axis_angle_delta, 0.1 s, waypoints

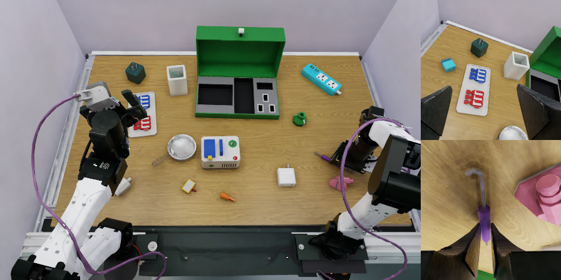R 275 -369 17, 0 0 -100, -84 55 0, 12. L 334 296 265, 97 21 -9, 23 -94 26, 83. Camera -172 50 947, 49 0 -87, 0 -100 0

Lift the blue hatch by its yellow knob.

right position: 2.1 1.2 2.8; rotation: 0.15 -0.70 0.70 9.0; gripper: 0.0
left position: -2.7 -4.4 -3.1; rotation: 0.64 0.61 -0.47 4.0; gripper: 7.0
